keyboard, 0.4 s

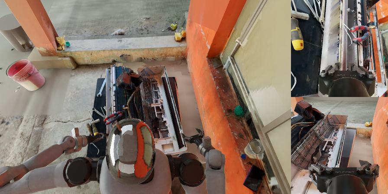R 294 1115 450, -24 58 78, 95 0 30, 102. L -269 1190 444, 64 64 43, 67 -73 8, 29. Camera 1331, 0 84 54, 100 0 0

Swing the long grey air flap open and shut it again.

L> d4 r5 x1
